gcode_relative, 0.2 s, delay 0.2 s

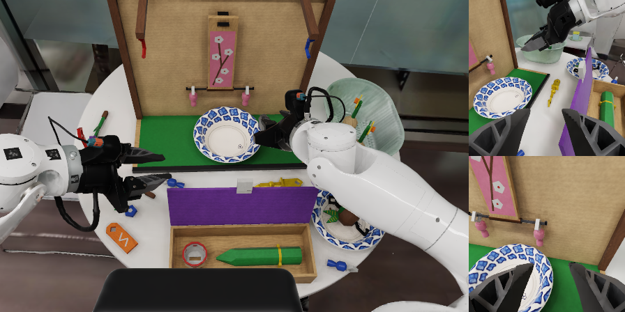R 531 -162 179, 85 18 -49, 21 -98 0, 32. L 371 71 227, 36 -83 -43, -92 -39 -1, 30. Camera 3 -3 847, 53 -8 -84, -6 -100 6

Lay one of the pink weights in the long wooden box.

T1 G91 G1 X11.8 Y8.3 Z-7.2 A-0.2 B0.2 C-2.4 S32.9
T2 G91 G1 X1.9 Y14.5 Z2.1 A0.2 B0.1 C2.2 S30.0
